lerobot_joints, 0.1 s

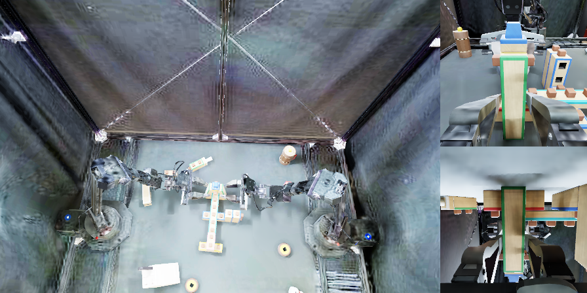R joints -30 21 47 -30 -60 11, 145 -25 78, 6 98 -20, -100 6 0, 31. L joints 39 23 49 46 -66 -14, 148 49 70, -7 -98 -19, -100 7 1, 31. Camera -220 6 1246, 44 0 -90, 3 -100 2
{"right_j1.pos": -29.9, "right_j2.pos": 20.6, "right_j3.pos": 47.0, "right_j4.pos": -29.9, "right_j5.pos": -59.7, "right_j6.pos": 11.3, "right_grip.pos": 51, "left_j1.pos": 38.8, "left_j2.pos": 22.7, "left_j3.pos": 49.1, "left_j4.pos": 45.9, "left_j5.pos": -66.2, "left_j6.pos": -13.6, "left_grip.pos": 50}

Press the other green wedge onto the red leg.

{"right_j1.pos": -30.1, "right_j2.pos": 20.4, "right_j3.pos": 47.2, "right_j4.pos": -30.4, "right_j5.pos": -59.9, "right_j6.pos": 11.4, "right_grip.pos": 0, "left_j1.pos": 38.7, "left_j2.pos": 22.6, "left_j3.pos": 49.2, "left_j4.pos": 45.9, "left_j5.pos": -66.0, "left_j6.pos": -13.8, "left_grip.pos": 0}
